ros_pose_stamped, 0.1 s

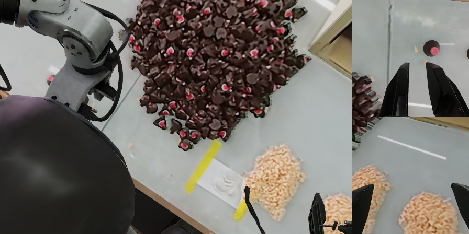R 242 -265 86, 72 35 -59, 40 -91 -5, 82. L 157 147 36, -26 -2 -96, -13 99 1, 18. Camera 120 -48 693, 13 10 -99, 60 -80 0
right_pose: {position: {x: 0.2421, y: -0.2647, z: 0.0859}, orientation: {x: -0.876, y: -0.174, z: -0.435, w: 0.114}}
right_gripper: {position: 0.0818}
left_pose: {position: {x: 0.1570, y: 0.1471, z: 0.0360}, orientation: {x: 0.067, y: -0.989, z: 0.002, w: 0.133}}
left_gripper: {position: 0.0181}

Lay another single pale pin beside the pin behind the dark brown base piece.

right_pose: {position: {x: 0.2422, y: -0.2646, z: 0.0860}, orientation: {x: -0.876, y: -0.174, z: -0.436, w: 0.114}}
left_pose: {position: {x: 0.1537, y: 0.1303, z: 0.0424}, orientation: {x: 0.063, y: -0.989, z: 0.004, w: 0.130}}
left_gripper: {position: 0.0191}
